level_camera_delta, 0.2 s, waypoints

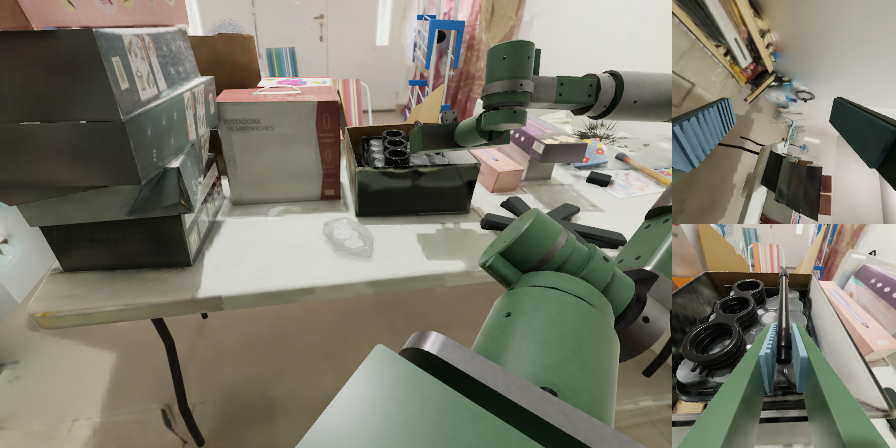R 216 248 666, 1 45 89, 100 -7 2, 13. L -500 138 -265, -74 35 58, -28 -94 20, 86. Base. Head -52 34. Camera 402, 0 56 83, 100 1 0

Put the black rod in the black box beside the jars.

R502528506501500501487 L499501500500500500500 B500500499 E500499
